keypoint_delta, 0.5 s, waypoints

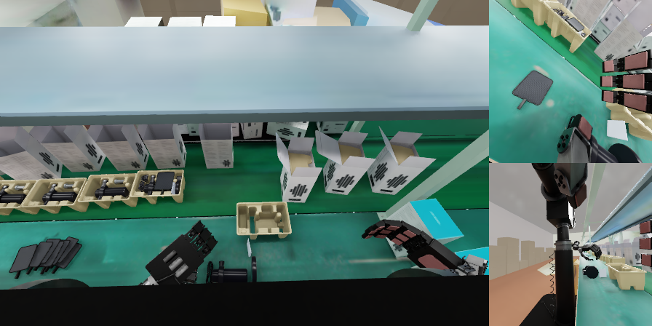R 494 648 129, -58 -77 25, -71 63 30, 117, tips -38 84 166, 68 207 224, 65 234 199, 65 254 167. L -164 809 199, 75 66 -1, -2 1 -100, 73, tips -27 -96 159, -12 -172 181, -20 -195 157, -18 -214 128. Base. Camera 938, 1 79 61, 100 -1 0

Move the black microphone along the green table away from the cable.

R500500500t500500500i501500500m500500500r500500500 L500500500500500504500500495t500500500i500500500m500500500 B492477500
